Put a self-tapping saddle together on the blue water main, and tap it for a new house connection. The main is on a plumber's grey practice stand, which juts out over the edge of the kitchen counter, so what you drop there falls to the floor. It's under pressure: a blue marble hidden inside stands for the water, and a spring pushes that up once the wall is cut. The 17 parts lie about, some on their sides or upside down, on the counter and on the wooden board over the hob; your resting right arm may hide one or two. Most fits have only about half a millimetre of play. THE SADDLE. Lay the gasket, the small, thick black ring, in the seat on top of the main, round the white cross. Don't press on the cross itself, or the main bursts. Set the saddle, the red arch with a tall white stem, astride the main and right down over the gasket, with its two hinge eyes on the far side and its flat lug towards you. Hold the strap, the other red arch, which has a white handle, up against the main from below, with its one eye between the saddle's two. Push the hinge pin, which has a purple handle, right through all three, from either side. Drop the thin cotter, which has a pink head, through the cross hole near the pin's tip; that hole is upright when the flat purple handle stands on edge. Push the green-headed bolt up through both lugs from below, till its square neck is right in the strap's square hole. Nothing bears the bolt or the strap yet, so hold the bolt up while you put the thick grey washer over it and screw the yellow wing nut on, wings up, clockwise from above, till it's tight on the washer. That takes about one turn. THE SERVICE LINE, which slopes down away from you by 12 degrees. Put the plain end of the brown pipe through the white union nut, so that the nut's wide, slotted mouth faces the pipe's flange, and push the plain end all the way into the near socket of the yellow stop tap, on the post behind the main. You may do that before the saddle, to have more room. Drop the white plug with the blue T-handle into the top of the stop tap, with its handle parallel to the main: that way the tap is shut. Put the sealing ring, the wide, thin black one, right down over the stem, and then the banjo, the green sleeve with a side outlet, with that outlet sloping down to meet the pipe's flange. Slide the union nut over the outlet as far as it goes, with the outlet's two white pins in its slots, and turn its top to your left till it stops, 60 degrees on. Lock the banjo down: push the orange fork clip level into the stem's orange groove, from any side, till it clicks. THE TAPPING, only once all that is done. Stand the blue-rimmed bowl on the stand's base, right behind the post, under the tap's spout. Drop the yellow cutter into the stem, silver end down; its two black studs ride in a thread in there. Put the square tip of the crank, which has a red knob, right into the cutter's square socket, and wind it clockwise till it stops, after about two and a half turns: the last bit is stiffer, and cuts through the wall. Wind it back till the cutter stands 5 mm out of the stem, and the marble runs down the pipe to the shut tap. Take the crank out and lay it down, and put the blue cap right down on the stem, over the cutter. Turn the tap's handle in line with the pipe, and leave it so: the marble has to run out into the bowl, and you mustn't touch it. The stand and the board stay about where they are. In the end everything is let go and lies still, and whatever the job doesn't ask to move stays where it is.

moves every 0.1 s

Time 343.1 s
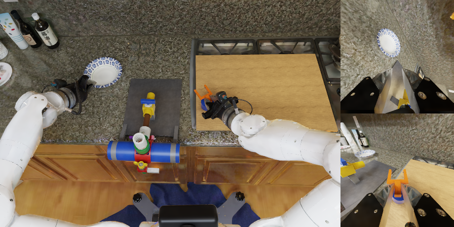C561 R524726393457550575587500550013e592634292 L411716407523563574555429544024e392649272

R486496477500489501490 L483528517504490497500
R485495477500489500490 L483527518505490497500e508496517
R484495477500488500490 L484528517504489497500e511494521
R491496487500493500490 L488522508501493499500
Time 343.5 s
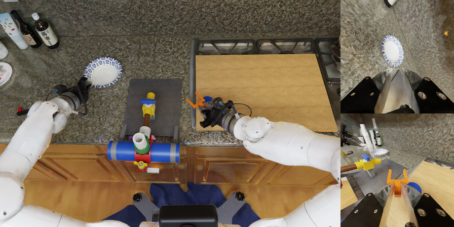C561 R517724384445550567578500563013e594633288 L404726414514558581546424546024e394649278

R492497487500493500490 L489521509502494499500
R487496481500490500490 L486522516504491498500e509502522
R485495478500489500490 L485530517504490497500e512504528
R491497487500493501490 L490520509502494499500
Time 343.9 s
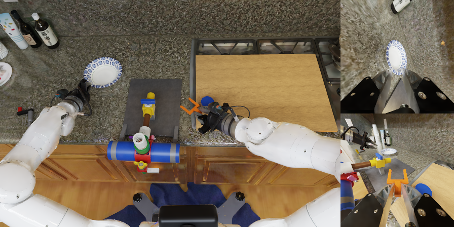C561 R512723377437550559568500573013e595633286 L399735420506553585538420547024e396651286

R491497486500493501490e506503496 L488521509502493498500
R487496482500490500490 L487520517505491497500
R484494478500488500490 L485529517504490497500e510517527
R490495487500493500490 L492517512503494499500e510508520
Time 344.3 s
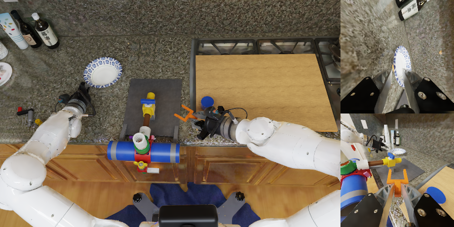C561 R507722369430550550558500582013e596633285 L393743425497548587529417547024e398656293

R488494485500492501490 L498506505
R481493476500487501490
R484494479501488500490
R484493480501488500490
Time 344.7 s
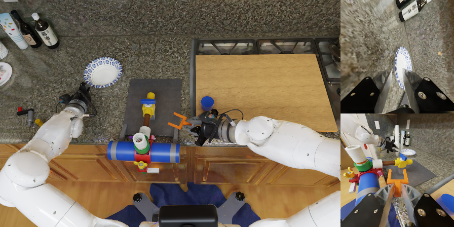C561 R501720361422550538544500590013e596632284 L393744426496548588529417547024e399657295

R480492475501486501490
R483494480501489501490
R484495480500488500490
R481494476500486500490
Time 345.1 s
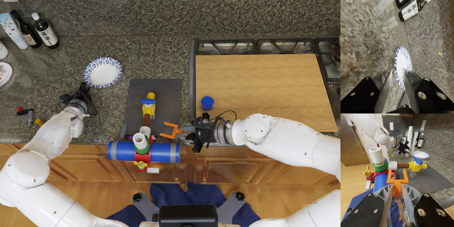C561 R494718351416550523526500596013e595632285 L393744426496548588529416547024e399657295

R483495480501489500490
R486497483501491500490
R487497485500492500490
R489498488500493500490
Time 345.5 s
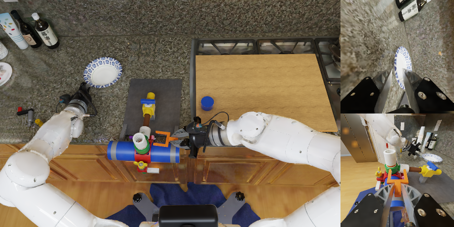C561 R488717344414550512514500599013e593632287 L393744426496548588529416547024e399657295

R491498491500494500490 Le504496502
R493499493500496500490 Le504496502
R494501496501498500490 L499501498
R494503498501498501490 L498500498
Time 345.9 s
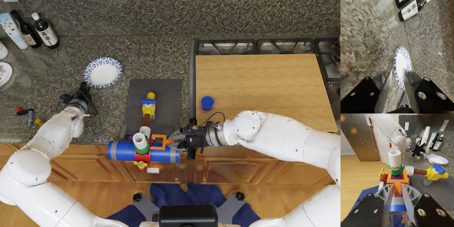C561 R485717342414550507508500600013e592632289 L393744426496547588529416546024e400656296

R493504498
R494504499
R494504499
R496503499
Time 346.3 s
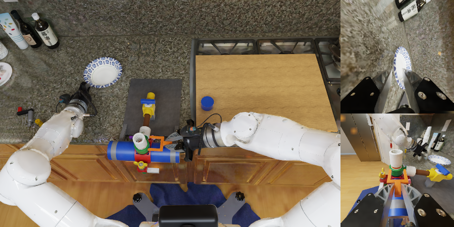C561 R483718341413549507508500600013e590632291 L393744426496547588529416546024e400656295

R498501499
hold
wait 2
R496499500500499500490
R493498500
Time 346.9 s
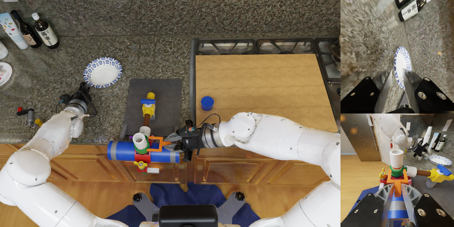C561 R482718341413549506507500600013e590632292 L393744426496548588529416547024e400656295

R491498500
R492499500500499499490
R493500500
R494500501
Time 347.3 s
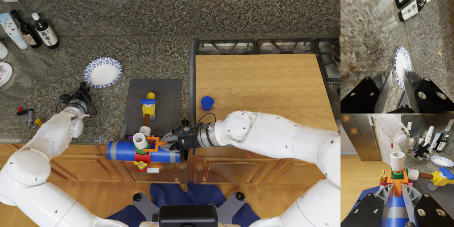C561 R479718341413550505506499600013e588631293 L393744426496548588529416547024e400656295

R496501501
R497502501
R497502501
R496501501
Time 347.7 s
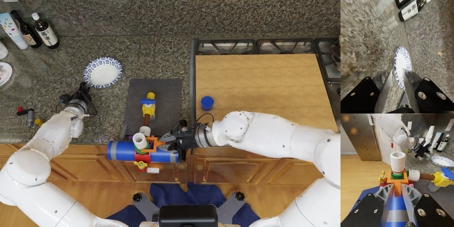C561 R477718341413550505506500600013e586631294 L393744426496548588529416547024e400656295

R495501501
R495501501
R494501501
R493501500
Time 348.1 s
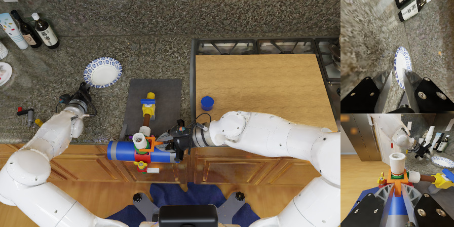C561 R475718341413550505506499600013e585631295 L393744426496548588529416547024e400656295

R496501500
hold
hold
hold
R498500500
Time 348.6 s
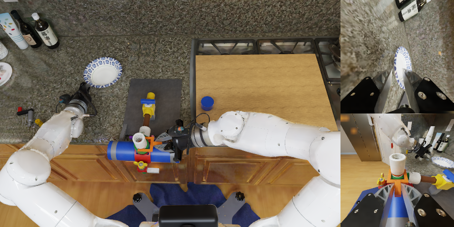C561 R474718341413550505506499600013e584631296 L393744426496548588529416547024e400656295

R495500500
R494500500
R494500500
R494500500
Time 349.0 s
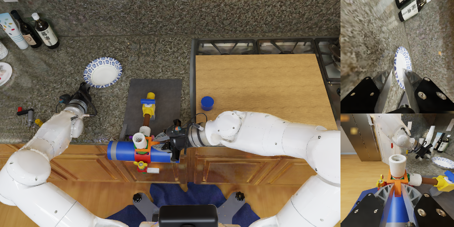C561 R472718341414550505506499600013e583631297 L393744426496548588529416547024e400656295

R493500500
R493500500
R494500500
R496500500
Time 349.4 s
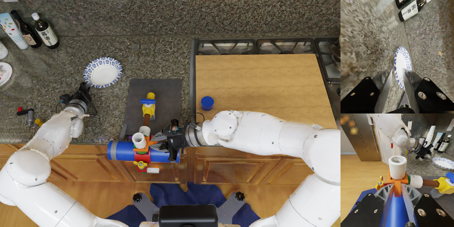C561 R470718341414550505506499600013e581631297 L393744426496548588529416547024e400656295

R497500500
R498500500
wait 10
R498500500500500500514
R498500500500500500510
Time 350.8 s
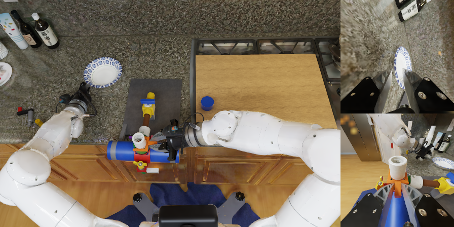C561 R469718341414550505506500600019e581631298 L393744426496548588529416547024e400656295

R499500500500500500507
hold
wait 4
R503495500
R506490500
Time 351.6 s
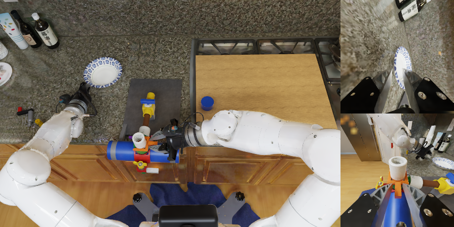C561 R470717341414550505506499600023e582631297 L393744426496548588529416547024e400656295

R511480499
R516473498
R511480499
R504492500
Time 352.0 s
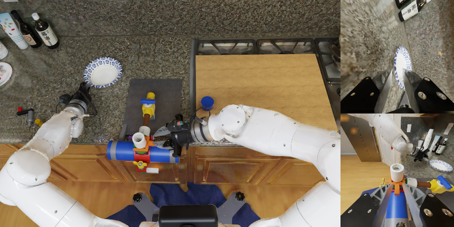C561 R474709342414550506506499600023e586629291 L393744426496548588529416547024e400656296

R500501498
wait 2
L500507507
L500512513
L501510513
